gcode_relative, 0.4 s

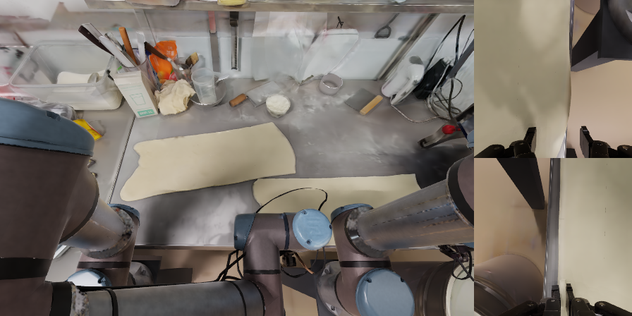R 135 -659 20, 0 0 -100, 100 3 0, 9. L 131 -152 25, 0 0 -100, -100 -4 0, 53. Camera 70 3 753, 46 -1 -89, 0 -100 1

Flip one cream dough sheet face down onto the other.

T1 G91 G1 X0.0 Y0.0 Z0.0 A0.0 B0.0 C0.0 S0.4
T2 G91 G1 X0.6 Y0.4 Z0.0 A0.0 B0.0 C-0.4 S60.1
